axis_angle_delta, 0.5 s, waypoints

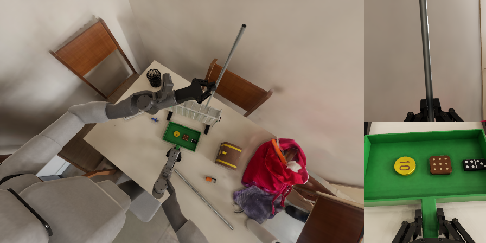R 382 -100 19, 76 21 -61, 26 -96 0, 20. L 614 -107 448, 67 -68 32, -71 -70 0, 9. Camera 353 -161 871, 22 16 -96, 58 -81 0

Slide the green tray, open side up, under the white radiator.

right position: -0.7 -0.1 -0.1; rotation: 0.68 0.62 0.39 0.2; gripper: 1.5
left position: 0.0 0.0 0.0; rotation: 0.32 0.88 0.35 0.2; gripper: 0.0
